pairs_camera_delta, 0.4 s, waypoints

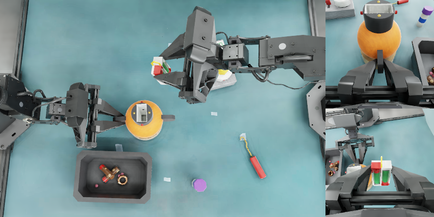R -1 -86 587, -85 3 53, 13 -96 26, 37. L -110 29 722, 87 12 48, 0 97 -24, 10. Camera 781, 2 -20 -98

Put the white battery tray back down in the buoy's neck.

R: position x=-23 y=+50 z=-8 rotation rx=+1.6 ry=-9.9 rz=-4.2 grip=-37 | L: position x=+0 y=+0 z=+0 grip=-10
